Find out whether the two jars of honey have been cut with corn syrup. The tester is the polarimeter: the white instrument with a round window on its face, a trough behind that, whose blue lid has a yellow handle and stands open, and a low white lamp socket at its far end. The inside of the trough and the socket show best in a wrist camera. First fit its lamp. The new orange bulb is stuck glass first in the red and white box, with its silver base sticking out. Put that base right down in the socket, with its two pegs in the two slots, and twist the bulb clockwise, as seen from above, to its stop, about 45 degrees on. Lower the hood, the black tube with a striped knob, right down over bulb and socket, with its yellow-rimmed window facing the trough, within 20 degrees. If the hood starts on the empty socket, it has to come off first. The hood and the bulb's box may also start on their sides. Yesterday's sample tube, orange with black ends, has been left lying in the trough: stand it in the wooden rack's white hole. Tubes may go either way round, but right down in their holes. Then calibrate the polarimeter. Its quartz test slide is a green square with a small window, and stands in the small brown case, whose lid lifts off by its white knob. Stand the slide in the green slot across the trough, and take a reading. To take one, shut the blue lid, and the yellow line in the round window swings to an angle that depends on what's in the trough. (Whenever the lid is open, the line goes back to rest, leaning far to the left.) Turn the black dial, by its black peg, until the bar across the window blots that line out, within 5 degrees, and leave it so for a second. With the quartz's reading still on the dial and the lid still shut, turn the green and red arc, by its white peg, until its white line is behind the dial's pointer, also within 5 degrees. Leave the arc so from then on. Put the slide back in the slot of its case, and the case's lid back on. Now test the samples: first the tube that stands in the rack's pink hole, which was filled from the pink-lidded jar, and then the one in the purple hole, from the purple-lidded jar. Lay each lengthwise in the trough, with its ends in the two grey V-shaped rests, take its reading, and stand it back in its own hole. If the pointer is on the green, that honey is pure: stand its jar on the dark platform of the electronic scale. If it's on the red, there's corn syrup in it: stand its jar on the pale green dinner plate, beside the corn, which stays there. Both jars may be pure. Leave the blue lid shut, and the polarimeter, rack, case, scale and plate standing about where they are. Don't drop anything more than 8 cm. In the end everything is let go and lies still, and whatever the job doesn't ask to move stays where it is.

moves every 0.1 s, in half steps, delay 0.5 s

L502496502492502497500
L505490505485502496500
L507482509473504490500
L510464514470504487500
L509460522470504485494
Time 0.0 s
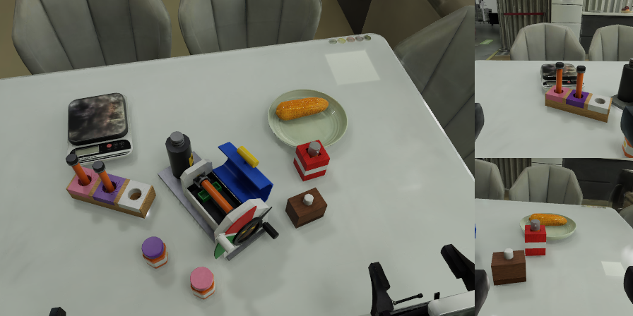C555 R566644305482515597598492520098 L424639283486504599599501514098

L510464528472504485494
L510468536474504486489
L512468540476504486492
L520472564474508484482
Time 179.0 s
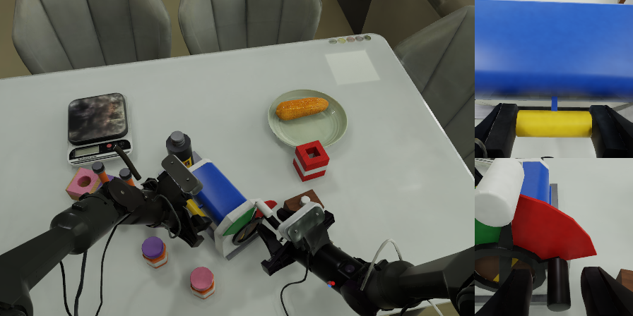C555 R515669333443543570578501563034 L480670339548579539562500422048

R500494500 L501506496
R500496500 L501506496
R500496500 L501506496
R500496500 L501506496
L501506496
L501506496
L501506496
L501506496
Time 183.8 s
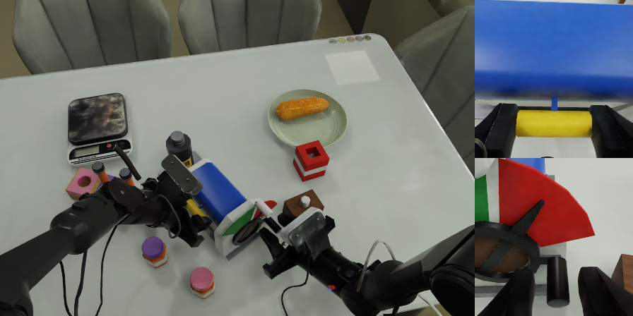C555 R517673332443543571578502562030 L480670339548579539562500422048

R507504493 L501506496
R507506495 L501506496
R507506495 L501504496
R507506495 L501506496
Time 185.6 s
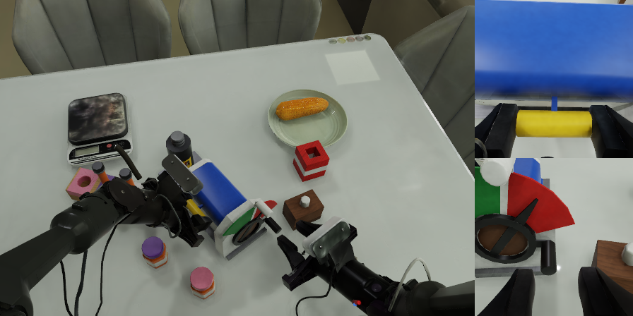C555 R525666327446542573580501560030 L481670339548579538562500422048

R569446537496528501500 L579484563498500502490
R547462526496518499500 L570502558
R522478516498508500500 L546512540
R508488511 L528514525
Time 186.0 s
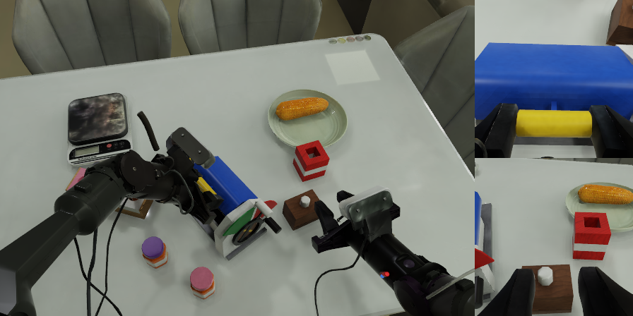C555 R544653337466542584593500537030 L488656345549578539562500422048

R501492508 L509508507497500504515
R499492508 L498502498497500504515
R499492508 L493498495497500504510
R499492508 L492498497
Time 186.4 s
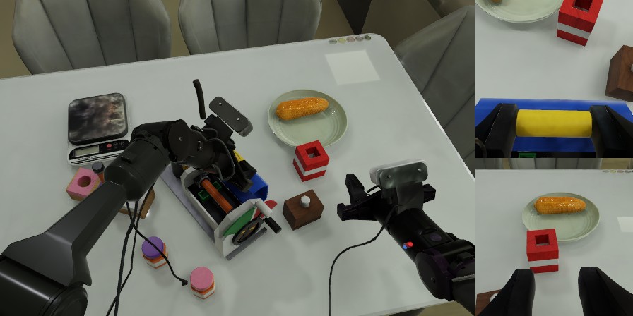C555 R555644343480544588597500523030 L503653357549577540562500422048

R499494508 L493498495
R499498506 L493498495
L485482492502500502500
L480466487
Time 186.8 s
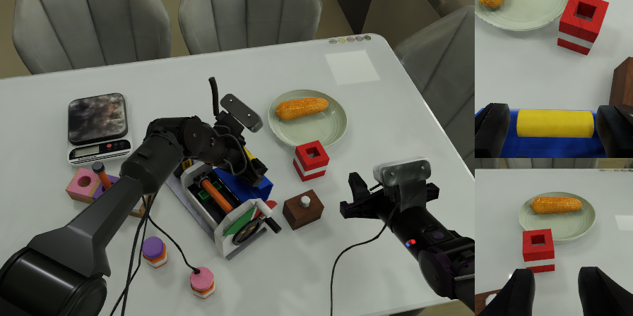C555 R556644343480544588598500522030 L506654360549578539563500422061

R500504502 L468448475
L461430467
L454424468498484498494
L452430468492470497494
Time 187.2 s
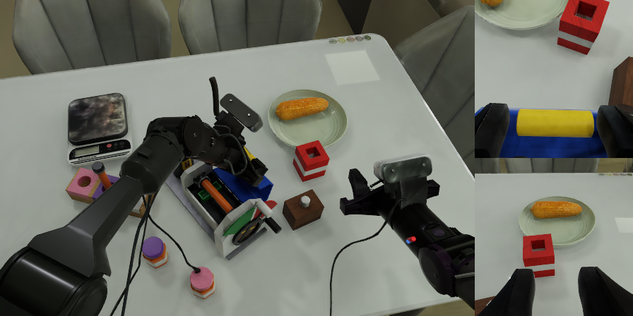C555 R556642344480543588598500522030 L506654359549578539563499422061

L456458471481440493483
L458484473473416492486
L465506480472398487481
L471518481476392488487
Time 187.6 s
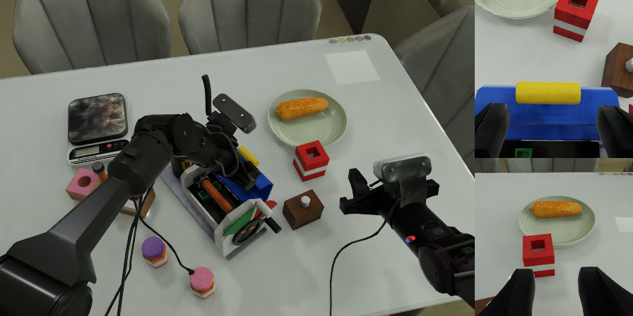C555 R556643344480543588598500522030 L501649354547580537563499422060

L474524484482388485494
L472528483490386484500
L476534484499388484500
L480540483504392485500
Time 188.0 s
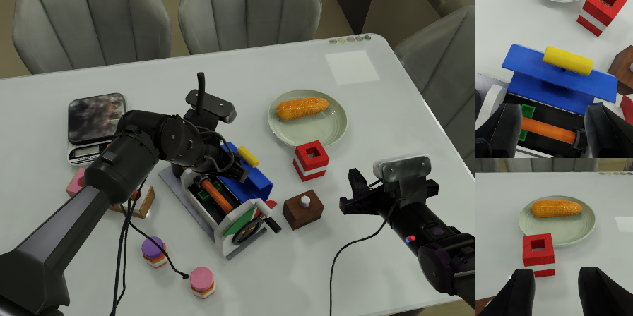C555 R556643344480543588598500522030 L493644350534585541585491449040

L499548484504412485500
L511558483504430485500
L509554495503458492500
L503544509504478499500
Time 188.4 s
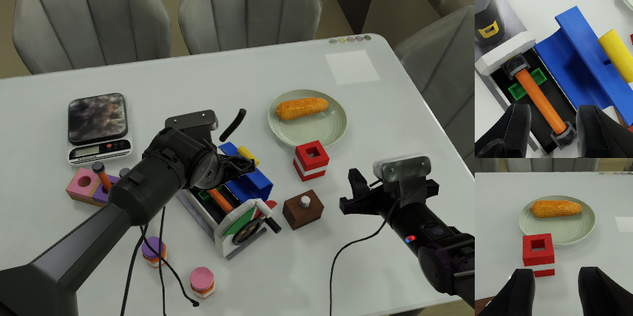C555 R556643344480543588598500522030 L489650345511589545598482511031

L496524514505494505500
L492510513507500507500
L492504511507502509500
L491502509505504509500
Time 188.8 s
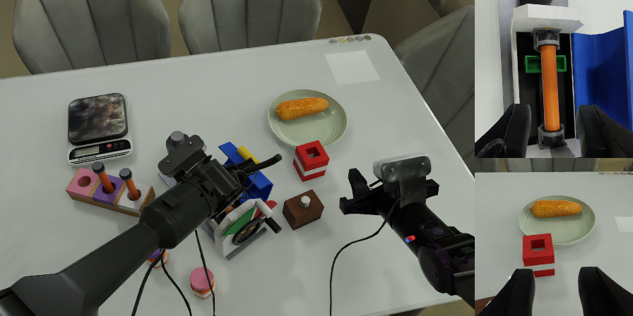C555 R556643344480543588598500522030 L491659340496589546575473560031

L493502509505504509500
L493502509505504509500
L493502507505504507500
L495500503503502505500
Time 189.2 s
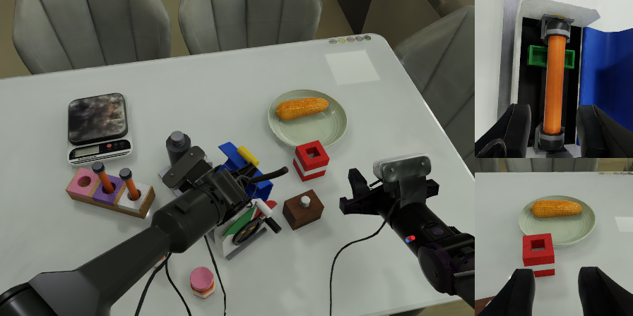C555 R556643344480543588598500522030 L491661341496589546573471562031

hold
hold
hold
hold
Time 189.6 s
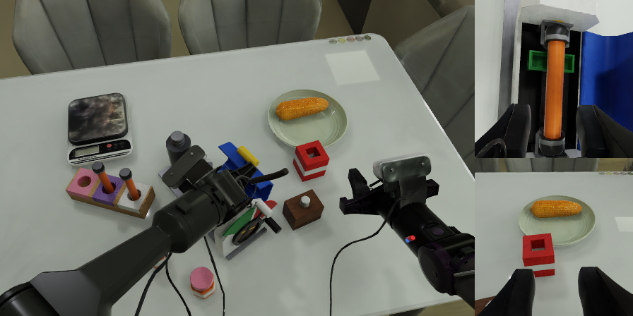C555 R556643344480543588598500522030 L491661341494588547574472561031

L499508504
L500516510
L499530520
L498540528500502500500
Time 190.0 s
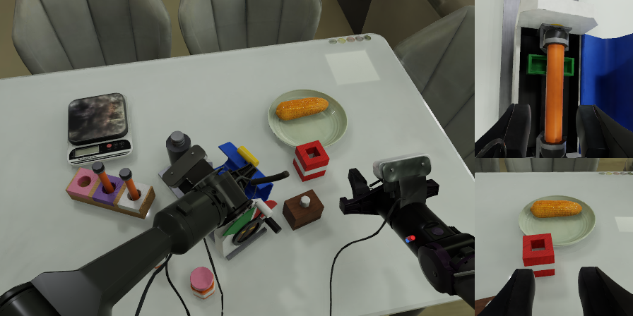C555 R556643344480543588598500522030 L490662342493587548575472560031

L498532526
L494520523
L495506517
L496496512
L496494510
L496492510
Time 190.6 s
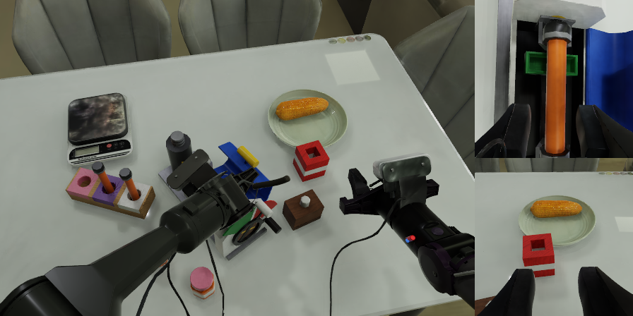C555 R556643344480543588598500522030 L491667343493588547576474560031

L497492508
L497492508
L499494508
L499494506
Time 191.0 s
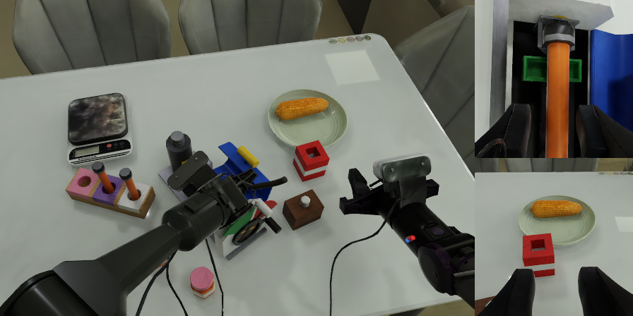C555 R556643344480543588598500522030 L491670345493588547576473560031

L500496502
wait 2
L499506506
L496512512
L496510510
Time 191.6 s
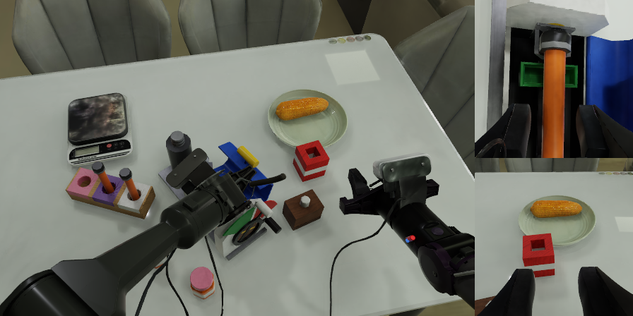C555 R556643344480543588598500522030 L490669346494587548575472560031

L499508506
L500504502500500500469
L502502500500500500469
L500500500500500500485
L502500500500500500485
L502500500500500500485
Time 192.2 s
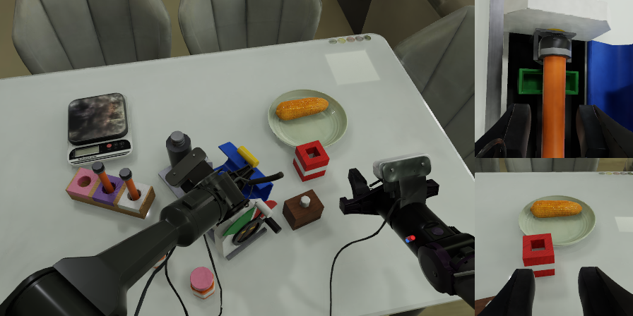C555 R556643344480543588598500522030 L490670347493587548575473560031

L502486500
L500472502
L500454502
L498440500
L491430503
L487422506502498498490
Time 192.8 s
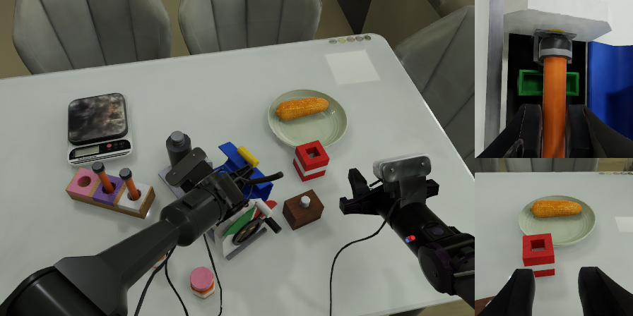C555 R556643344480543588598500522030 L490671347493587548575473560016

L473420504497486483490
L460420498491474470490
L440434482478452446490
L430446471469434430490
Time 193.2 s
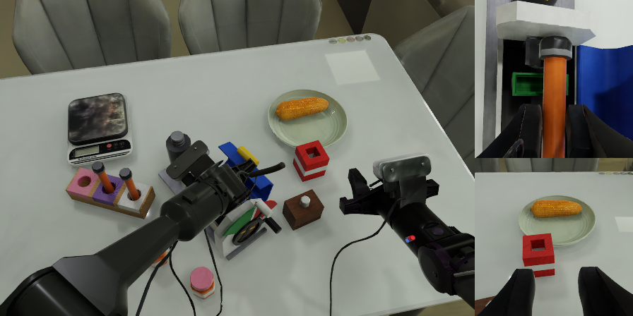C555 R556643344480543588598500522030 L490666348493588548576474559016

L423460461460420421490
L420472457455414416490
L414480458453412414490
L409482463454412410490
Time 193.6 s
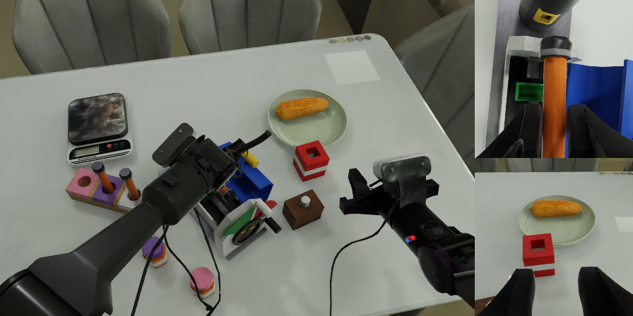C555 R556643344480543588598500522030 L486656349497590544567469567016

L392478481464416405490
L377474499477420403490
L366474527500430409490
L363474549519438416490
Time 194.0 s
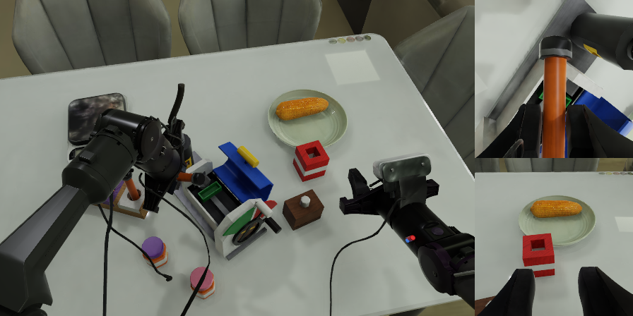C555 R556643344480543588598500522030 L470650345517594529517468593016

L377482576537442423490
L388494596546444424490
L426520585541456436490
L459536566533468448490
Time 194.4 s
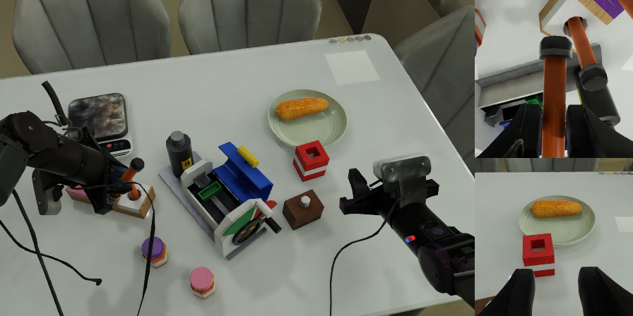C555 R556643344480543588598500522030 L446649343544585529460490591016

L492528539520482463490
L508512524515490470490
L516488513510496475490
L519474509510498475490
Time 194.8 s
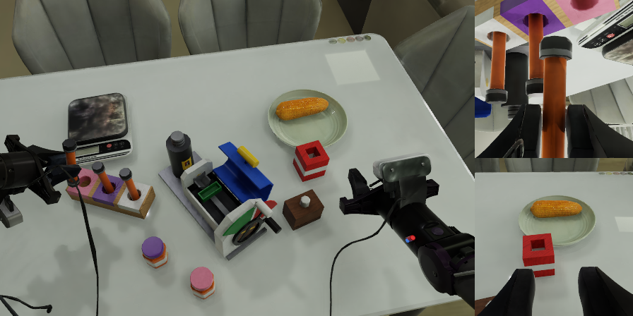C555 R556643344480543588598500522030 L422651354554560559430493571016

L521466507510498475490
L521466507508498475490
L521466507508500475490
L521466507508500475490
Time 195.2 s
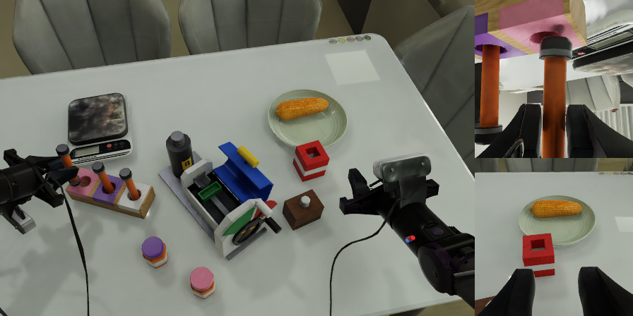C555 R556643344480543588598500522030 L417661359553551568423494564016

L521468505508500477490
L515472504505500481490
L510486504504500486490
L506500503503500492490
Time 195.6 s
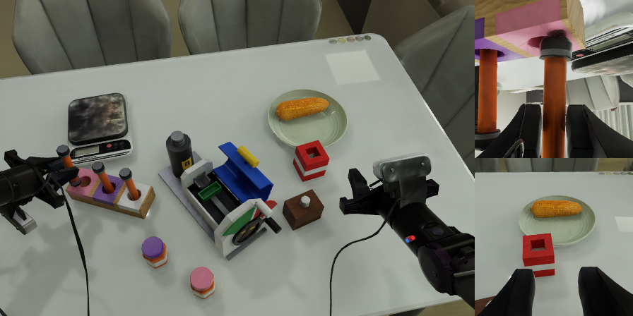C555 R556643344480543588598500522030 L417661360552550569423494563016

L502510502
L502516500
L502510500
L502504500
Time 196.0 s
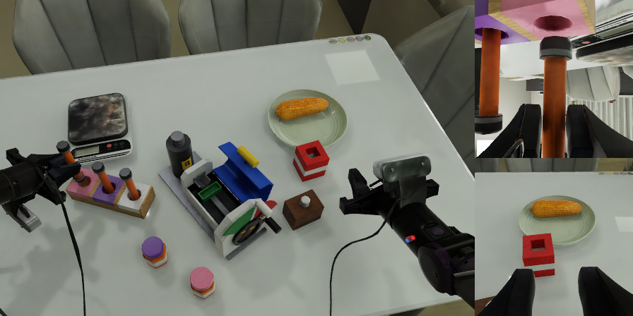C555 R556643344480543588598500522030 L419659360556544570422499563016

hold
hold
hold
L502502498
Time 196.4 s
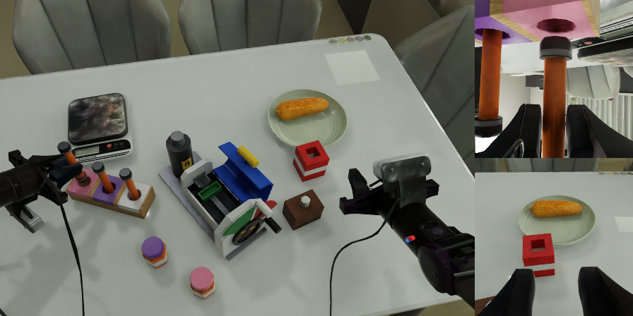C555 R556643344480543588598500522030 L419660361557542571422500563016

L503506496498500500490
L502510498
L502514500
L500516500
L500516500
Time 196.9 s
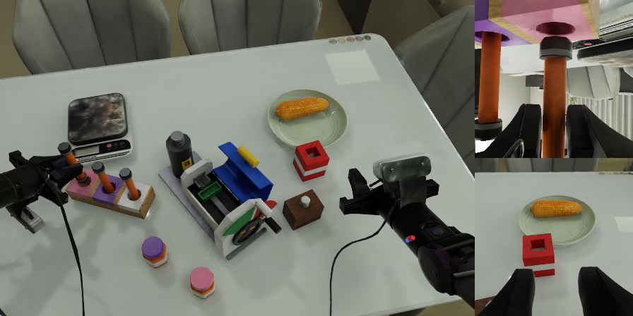C555 R556643344480543588598500522030 L419660361557542571422500563016

L500518500
L500518500
L500518500
L500518500
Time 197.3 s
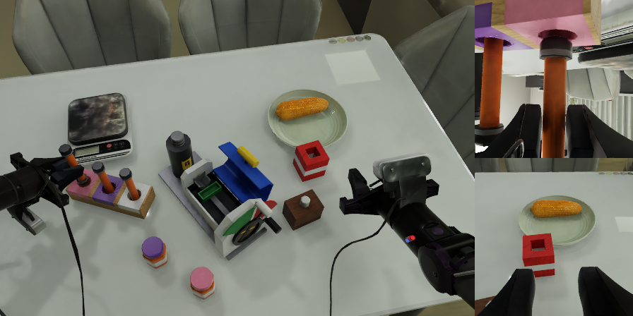C555 R556643344480543588598500522030 L420662360557542570422500563016

L500518500
L502516500
L502516500
L500518500
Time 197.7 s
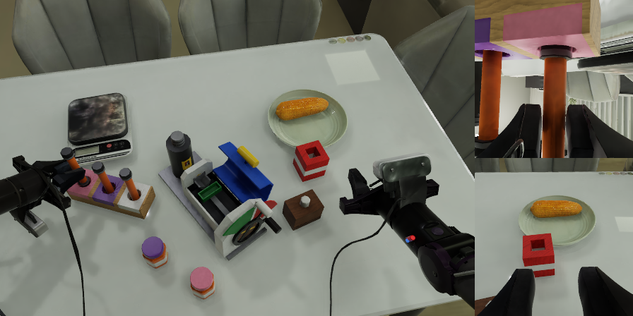C555 R556643344480543588598500522030 L419664360557542571422501563016

L500516500
L500518500
L502518500
L502514498
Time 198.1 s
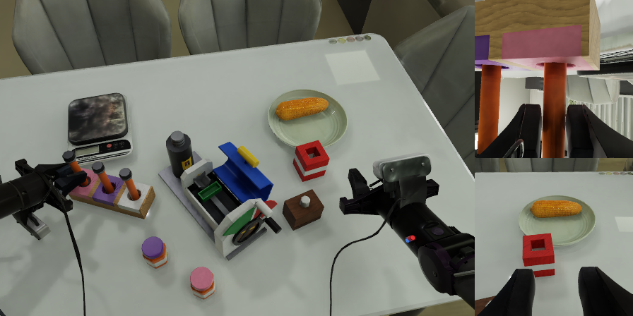C555 R556643344480543588598500522030 L419667360557542571422501562016

L502508498
L502506498
L502506498
L502506498
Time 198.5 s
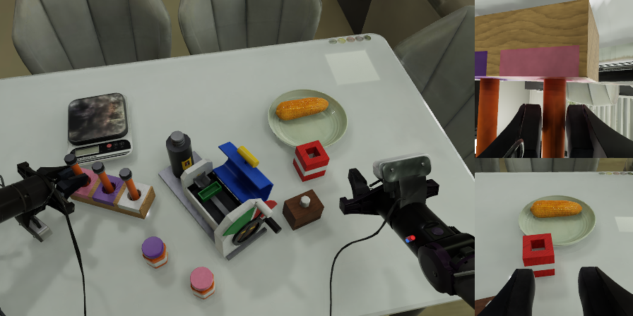C555 R556643344480543588598500522030 L419670361557542571422501562016

L503506496
L500506498
L500506498
L500506498
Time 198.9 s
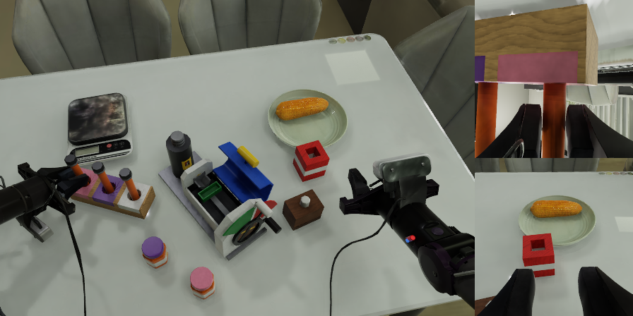C555 R556643344480543588598500522030 L419670361557542571422500562016

L500504498
L500504498
L500504498
L500504498
L500504498
L500504498
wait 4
L500502500500500500515
L500502500500500500515
L500502500500500500511
L500494502
L500490502
L500490502
R487508492496496499500 L493488493
R474514484492492497500 L486484486
R441534462481478493507 L476476470
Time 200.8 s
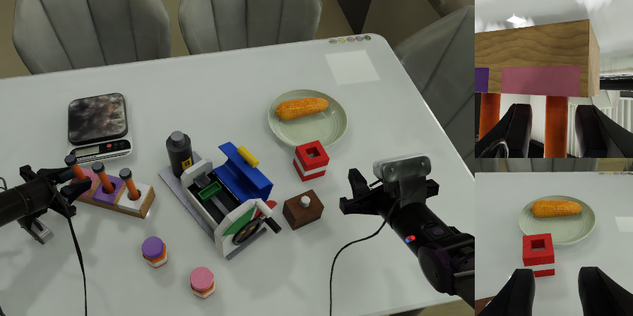C555 R556643344480543588598500522030 L419672360557543570422501563029

R414550442473466490507 L464468458
R387560419466454482516 L468470460
R373566407465448480513 L477474468
R366564402462450482517 L491484482
R364560399462454486512 L498490489
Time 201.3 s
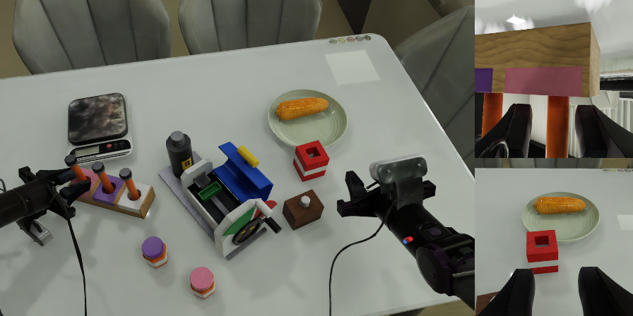C555 R552645342477547585597500526033 L418671358556543570422501562029

R362550401466462486506 L501492494
R362544403470466487500 L503492496
R368538410480468483500 L501492496
R373534417489466478500 L501494496
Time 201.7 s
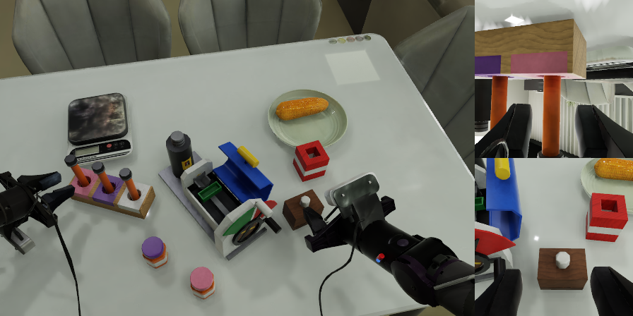C555 R534653330462562568587500549051 L413668353556543571422500562029

R397534437497472479500 L500494498
R416532454503478482500
R453530476504488486500
R479526495504496490500
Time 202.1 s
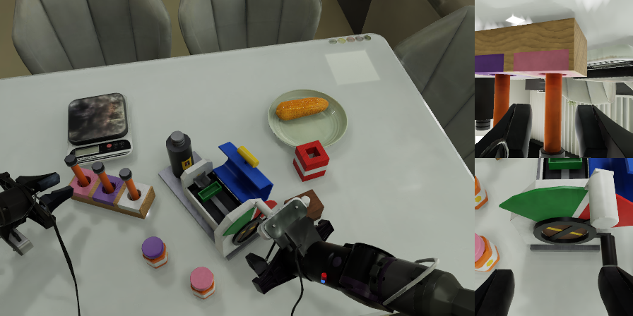C555 R509661315452575545573506568060 L413667353556543571422500562029

R498514502503498492500
R506502503505500495500
R508494501505498497500
R508492501
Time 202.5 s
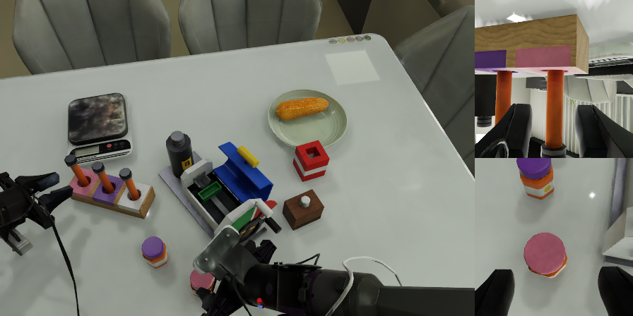C555 R490666305451580535562504579060 L413667353557542571422500563029

R510492502
R512494502503500494500
R512494502
R510494502
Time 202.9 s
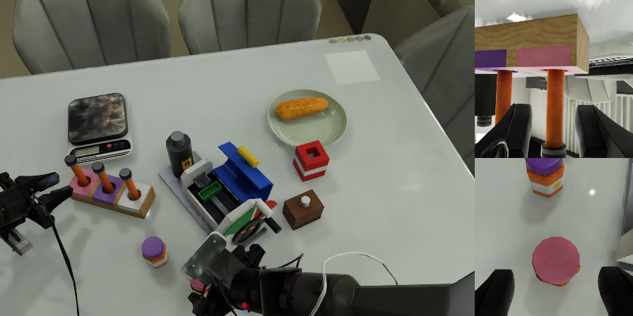C555 R487670304453581534561502579060 L413667353557542571422501563029

R504492501
R502494498
R500496500
hold
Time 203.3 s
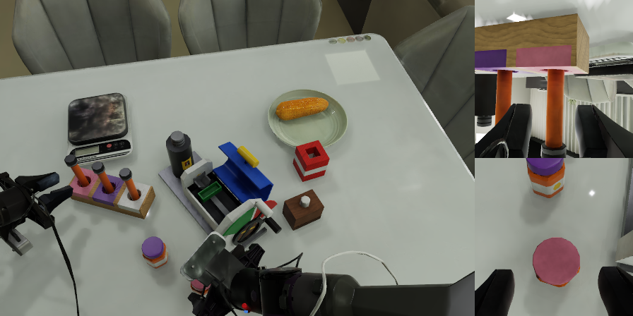C555 R487670305453581535560501580060 L413667353557542571422501563029

hold
hold
R493512503
R485524506
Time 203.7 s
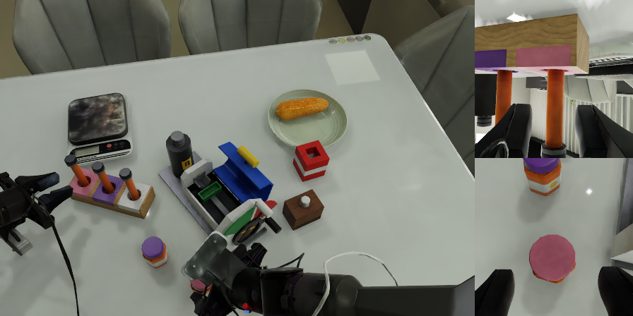C555 R488669305454582535561500579060 L413667353557542571422501563029

R476542512
R467556517498498500500
R471548516
R478536511
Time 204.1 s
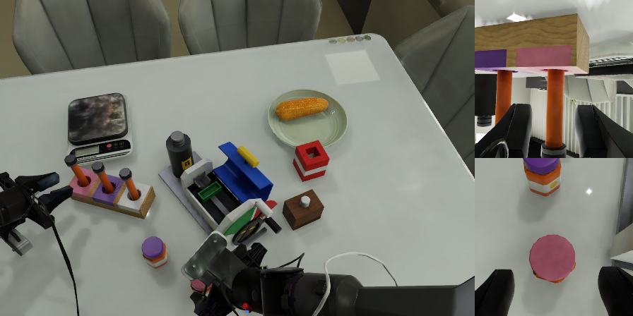C555 R488669305454582535561500579060 L413667353557542571422501563029

R491520509
R499512508
R501506506
R503506507
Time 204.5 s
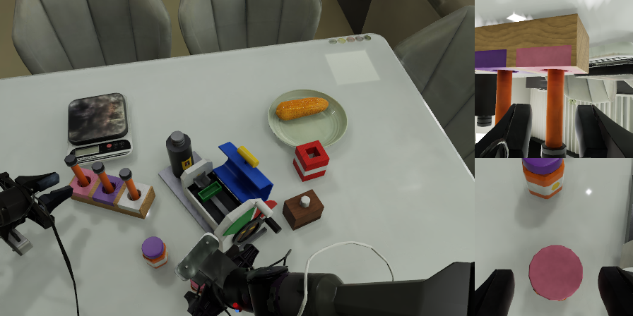C555 R484674306454582535561500579060 L413667353557542571422501563029

R503506505
R503508505
R503506505
R502504502
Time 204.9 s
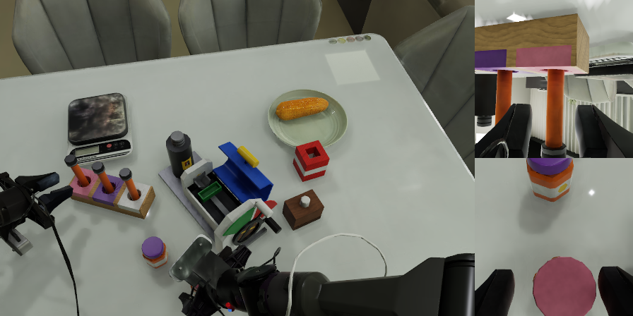C555 R482677307453581535560500580060 L413667353557542571422501563029

hold
hold
hold
R500500500500500500460
R500500500500500500460
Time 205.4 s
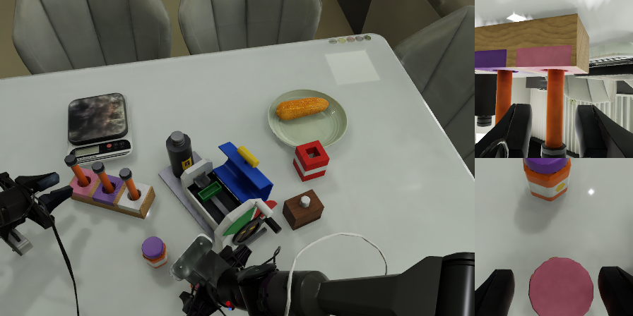C555 R483678307454582535560500580060 L413667353557542571422501563029

R500500500500500500460
R500500500500500500460
R500500500500500500460
R500500500500500500460
R498494500
